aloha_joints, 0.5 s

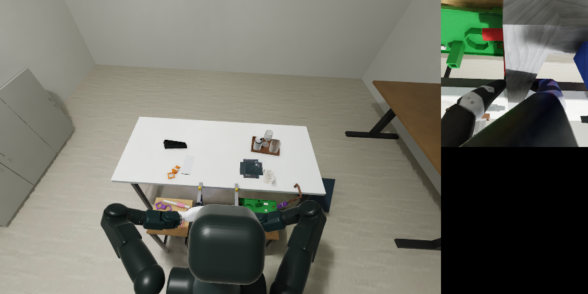R joints -76 -44 113 -24 -83 15 16, 380 -77 24, 62 4 -78, -9 100 -2, 20, tips 7 77 187, 23 118 186, 7 87 132, -14 98 127, -34 112 121. L joints -61 55 -97 -28 100 5 -10, 381 145 19, 61 -3 -79, 0 -100 3, 20, tips 11 103 181, 1 132 194, 15 94 146, 37 102 140, 57 114 132. Camera -41 1 1134, 62 4 -78, 10 -99 2
[-1.070, 0.956, -1.699, -0.485, 1.749, 0.087, -0.181, 0.20, 0.011, 0.103, 0.181, 0.001, 0.132, 0.194, 0.015, 0.094, 0.146, 0.037, 0.102, 0.140, 0.057, 0.114, 0.132, -1.328, -0.776, 1.967, -0.422, -1.449, 0.261, 0.286, 0.21, 0.007, 0.077, 0.187, 0.023, 0.118, 0.186, 0.007, 0.087, 0.132, -0.014, 0.098, 0.127, -0.034, 0.112, 0.121]

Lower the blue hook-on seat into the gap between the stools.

[-1.071, 0.963, -1.684, -0.487, 1.758, 0.090, -0.185, 0.00, 0.011, 0.103, 0.181, 0.001, 0.132, 0.194, 0.015, 0.094, 0.146, 0.037, 0.102, 0.140, 0.057, 0.114, 0.132, -1.331, -0.779, 1.958, -0.420, -1.447, 0.272, 0.289, 0.00, 0.007, 0.077, 0.187, 0.023, 0.118, 0.186, 0.007, 0.087, 0.132, -0.014, 0.098, 0.127, -0.034, 0.112, 0.121]
